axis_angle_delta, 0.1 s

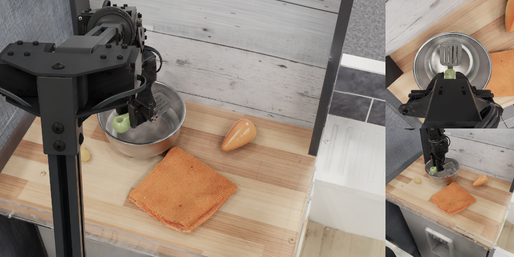R 348 100 51, 1 0 -100, -50 -86 0, 18. Camera -170 -163 684, 62 21 -76, 32 -95 0

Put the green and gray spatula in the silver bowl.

position: -0.4 0.0 -1.5; rotation: -0.41 0.90 0.13 0.7; gripper: 0.5
